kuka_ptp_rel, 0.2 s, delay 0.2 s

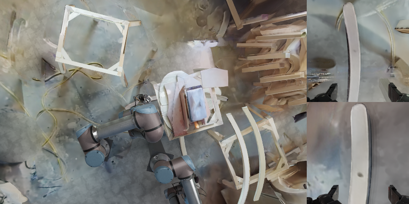R joints -56 -5 108 -183 -72 -190, -206 -625 78, 31 -17 -93, -63 70 -34, 87. L joints 37 -15 127 -215 -88 6, 363 -25 196, 15 -16 -97, 85 53 5, 88. Camera 612 158 2325, -11 -12 -99, 27 -96 8

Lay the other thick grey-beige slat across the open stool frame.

R: PTP_REL {A1 3.29, A2 -1.60, A3 4.50, A4 1.53, A5 -1.56, A6 6.82}
R: GRIP(87.6)
